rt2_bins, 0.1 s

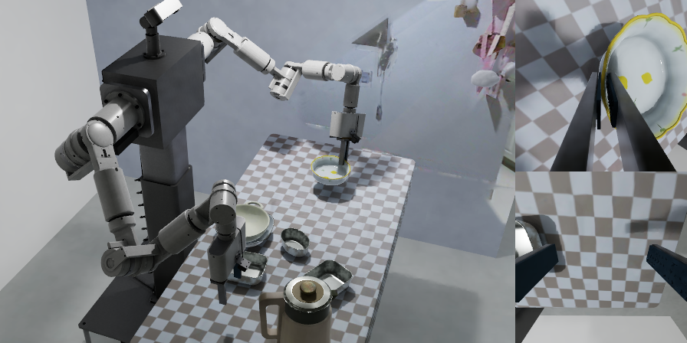R 413 -427 128, 3 0 -100, -1 -100 0, 94. L 543 336 86, 5 -42 -90, -46 -81 36, 6. Camera 872 -1471 1280, -28 78 -56, 94 34 0

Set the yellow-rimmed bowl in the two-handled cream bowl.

0 128 128 128 128 128 128 0 123 118 142 128 128 123 255
